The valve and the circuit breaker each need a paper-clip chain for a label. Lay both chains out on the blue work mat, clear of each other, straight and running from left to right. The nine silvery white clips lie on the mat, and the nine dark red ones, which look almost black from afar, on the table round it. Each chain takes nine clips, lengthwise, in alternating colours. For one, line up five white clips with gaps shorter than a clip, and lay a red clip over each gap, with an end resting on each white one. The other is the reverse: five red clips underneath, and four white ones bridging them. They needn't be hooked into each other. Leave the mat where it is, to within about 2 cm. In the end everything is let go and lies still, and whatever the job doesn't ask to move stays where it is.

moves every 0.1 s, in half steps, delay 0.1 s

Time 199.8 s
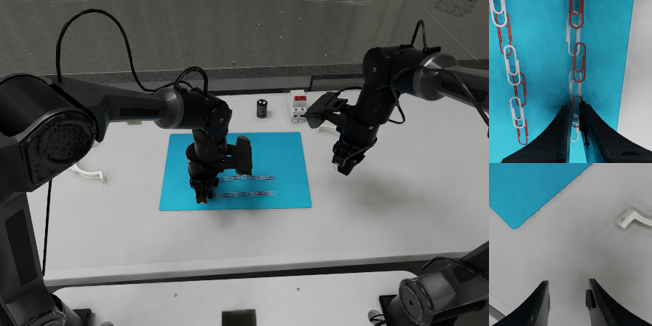C550 R549628351500600497563503577026 L479648349499600499501499400008

hold
L500500500500500500514
L500500500500500500509
L500500500500500500505
hold
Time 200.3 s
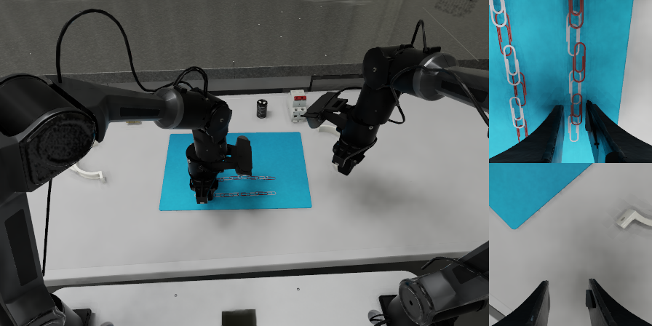C550 R549628351500600497563503577026 L479648349499600499501499400017

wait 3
L500484500
L500468500
L474458500500490500510
L448448501500480500510
L428448502500472500505
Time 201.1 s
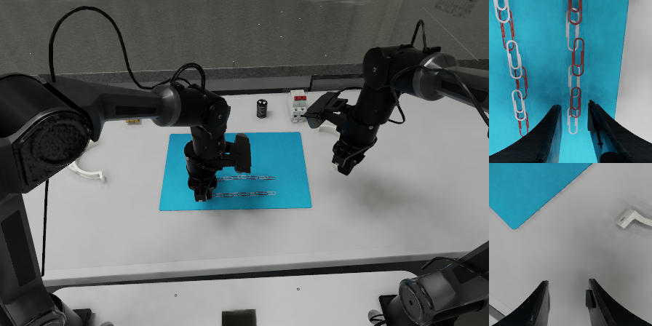C550 R549628351500600497563503577026 L477645350500600499503499400024

L436464496498476502500
L436466492496476502500
L430464492496474502500
L422460491496472502500
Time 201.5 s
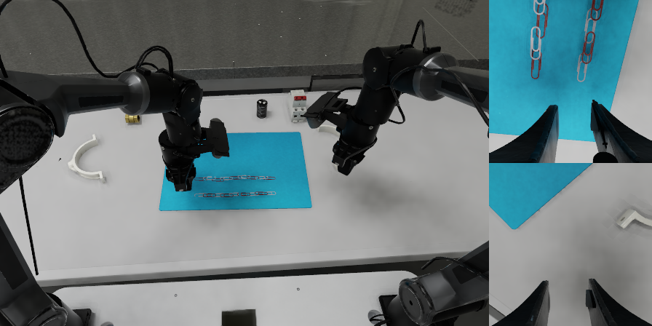C550 R549628351500600497563503577026 L468639351500600500515500401026

L436468492496476502500
L444474491496476502500
L450476491496478502500
L454478491496478502500
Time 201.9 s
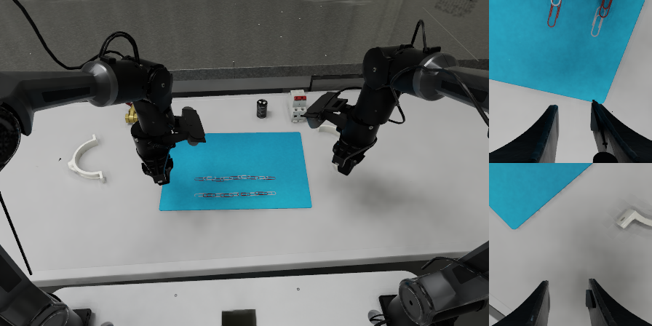C550 R549628351500600497563503577026 L457633351500600500530500404026

L458482491496480502500
L467486490496484502500
L473488490496486502500
L479490491496484502500
